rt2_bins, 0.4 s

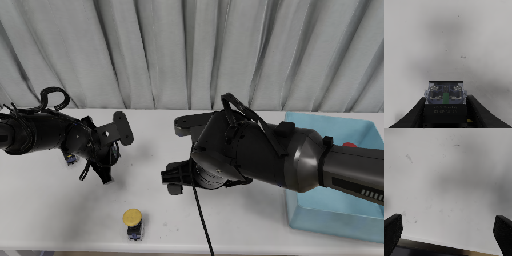R 315 -44 153, 46 3 -89, 14 -99 3, 93. L 449 188 76, 53 -6 -85, -79 -41 -46, 36. Camera 4 -11 556, 75 -1 -66, -1 -100 1

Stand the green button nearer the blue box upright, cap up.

0 120 155 125 127 131 159 40 118 154 129 153 145 112 255
